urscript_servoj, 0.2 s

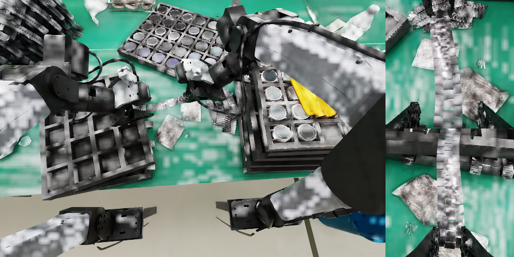R joints 16 101 81 -60 -43 -86, 312 -22 149, -6 69 -72, 97 21 12, 20. L joints -4 80 57 -44 45 72, 286 88 149, 20 -73 -65, -98 -13 -16, 47. Camera 51 -2 547, 38 -6 -92, -7 -100 3
servoj([0.2772, 1.7624, 1.4129, -1.0467, -0.7519, -1.4982]) # right
rq_move(201) # right
servoj([-0.0749, 1.4018, 0.9891, -0.7670, 0.7859, 1.2580]) # left
rq_move(126) # left

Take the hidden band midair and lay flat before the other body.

servoj([0.2761, 1.7593, 1.4159, -1.0497, -0.7624, -1.4935]) # right
rq_move(214) # right
servoj([-0.0890, 1.4583, 0.9825, -0.7186, 0.7924, 1.2564]) # left
